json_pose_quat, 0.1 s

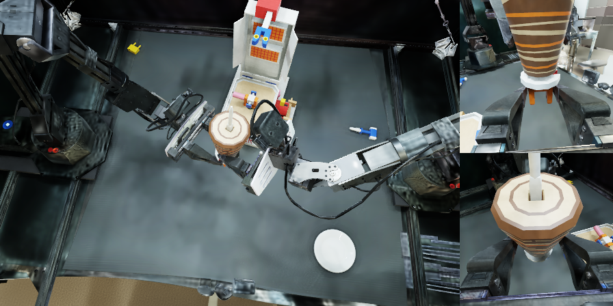R -49 38 214, 39 83 -40, 90 -43 -2, 57. L -44 50 144, -49 -87 0, -87 49 1, 34. Camera -305 21 802, 38 2 -93, 9 -100 1
{"right": {"position": [-0.049, 0.038, 0.214], "rotation": [0.298, -0.713, -0.441, -0.457], "gripper": 0.057}, "left": {"position": [-0.044, 0.050, 0.144], "rotation": [0.610, 0.360, -0.611, 0.354], "gripper": 0.034}}

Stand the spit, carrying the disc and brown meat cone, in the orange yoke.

{"right": {"position": [-0.048, 0.037, 0.208], "rotation": [0.298, -0.714, -0.440, -0.457], "gripper": 0.017}, "left": {"position": [-0.044, 0.049, 0.144], "rotation": [0.610, 0.360, -0.610, 0.354], "gripper": 0.000}}
